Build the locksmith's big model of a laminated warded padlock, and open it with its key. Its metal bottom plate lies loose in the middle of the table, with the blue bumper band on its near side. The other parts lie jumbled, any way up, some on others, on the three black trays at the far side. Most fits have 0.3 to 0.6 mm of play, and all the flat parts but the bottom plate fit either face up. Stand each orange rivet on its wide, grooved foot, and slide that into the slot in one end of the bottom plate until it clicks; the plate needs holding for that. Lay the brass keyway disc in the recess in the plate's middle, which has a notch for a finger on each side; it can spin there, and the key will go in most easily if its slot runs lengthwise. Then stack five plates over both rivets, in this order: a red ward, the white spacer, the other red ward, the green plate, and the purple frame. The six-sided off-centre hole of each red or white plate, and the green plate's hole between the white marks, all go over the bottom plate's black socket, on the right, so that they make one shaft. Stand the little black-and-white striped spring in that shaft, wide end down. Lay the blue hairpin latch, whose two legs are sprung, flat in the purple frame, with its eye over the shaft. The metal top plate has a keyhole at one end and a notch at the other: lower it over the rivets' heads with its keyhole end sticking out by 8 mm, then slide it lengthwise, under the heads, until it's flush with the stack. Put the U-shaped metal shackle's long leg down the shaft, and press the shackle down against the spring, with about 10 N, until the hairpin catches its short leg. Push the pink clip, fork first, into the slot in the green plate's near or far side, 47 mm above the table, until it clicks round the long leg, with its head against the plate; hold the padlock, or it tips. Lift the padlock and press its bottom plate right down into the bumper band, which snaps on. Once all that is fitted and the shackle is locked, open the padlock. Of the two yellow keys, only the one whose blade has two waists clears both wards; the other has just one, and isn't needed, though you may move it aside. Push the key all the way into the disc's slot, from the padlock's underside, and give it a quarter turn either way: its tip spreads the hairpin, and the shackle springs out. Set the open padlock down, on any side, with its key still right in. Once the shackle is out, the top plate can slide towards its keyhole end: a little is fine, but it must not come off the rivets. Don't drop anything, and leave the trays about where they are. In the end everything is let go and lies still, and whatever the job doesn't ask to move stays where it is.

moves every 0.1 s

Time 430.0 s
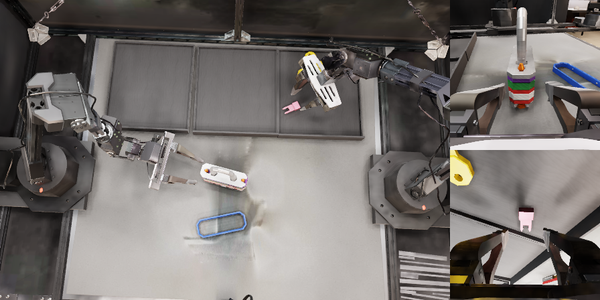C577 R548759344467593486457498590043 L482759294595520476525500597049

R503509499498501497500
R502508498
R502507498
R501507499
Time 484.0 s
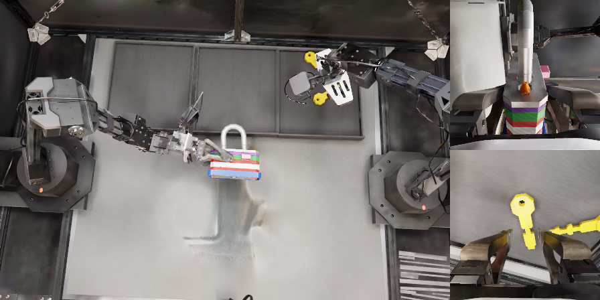C577 R571759352511599504532500405031 L503744297598502479498600500038

R492490518500522502500
R491495520500522502512
R491498520500522501512
R491499520500522501506
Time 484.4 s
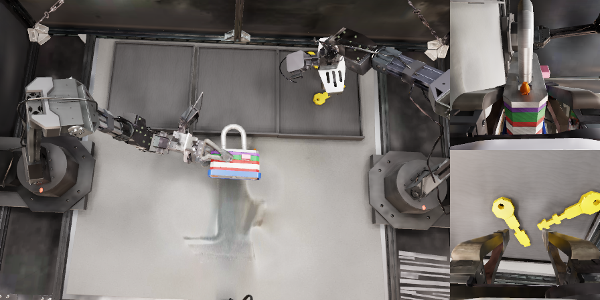C577 R569757357511599501505500400041 L503744297598502479498600500038

R490500520500522501500
R490499521500522500500
R491499521500522500500
R491499521500522500500
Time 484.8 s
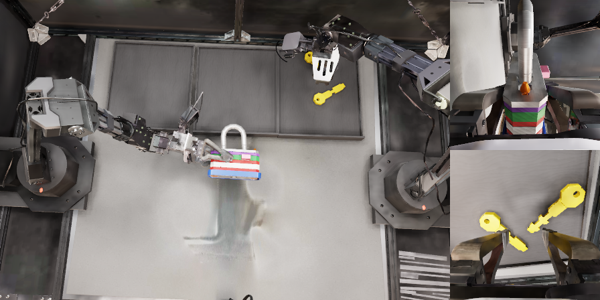C577 R566757363511599497477499403041 L503744297598502479498600500038

R492499521500522500500
R491499521500522500500
R490498521500522500500
R490498521500522499500
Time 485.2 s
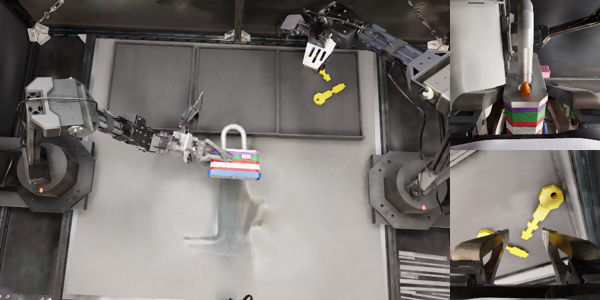C577 R564758369511599492451499413041 L503744297598502479498600500038

R491498521500522499500
R491498520500521499500
R492498519500519499500
R493498516501514500500
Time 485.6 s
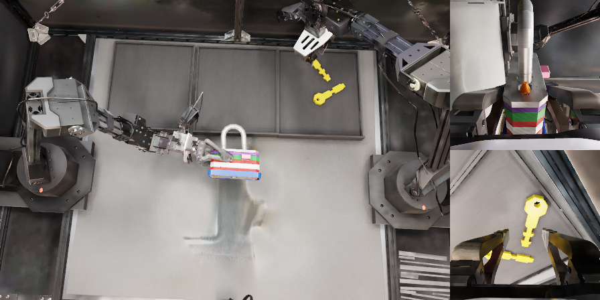C577 R561758375511599488431499427041 L503744297598502479498600500038

R495500512501510500500
R496502510501508500500
R496504509501508500500
R496504509501508500500
